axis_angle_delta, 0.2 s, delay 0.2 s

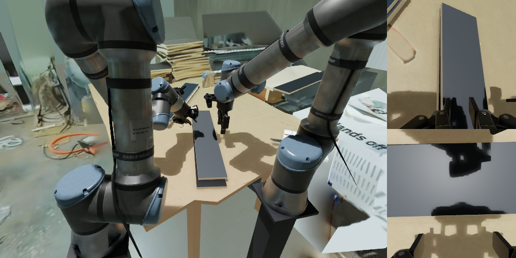R 394 -205 59, 0 7 -100, 98 -18 -1, 88. L 455 -75 85, 37 -52 -77, -17 -85 49, 28. Camera -401 111 584, 83 -18 -53, -22 -98 0

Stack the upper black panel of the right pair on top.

right position: 0.0 0.0 0.0; gripper: 8.7
left position: -4.5 0.7 -0.2; rotation: -0.28 -0.19 0.94 1.4; gripper: 2.8
